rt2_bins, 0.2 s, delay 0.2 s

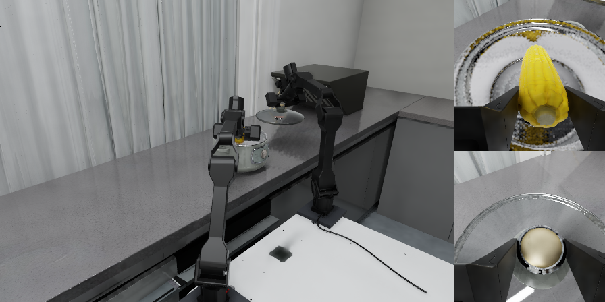R 383 -536 219, 64 -39 -66, -52 -85 0, 41. L 372 -218 152, 48 -67 -57, -81 -58 0, 39. Camera -465 751 638, 62 -67 -40, -73 -68 0

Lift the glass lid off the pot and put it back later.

0 128 128 128 128 128 128 255 128 128 126 129 131 126 255
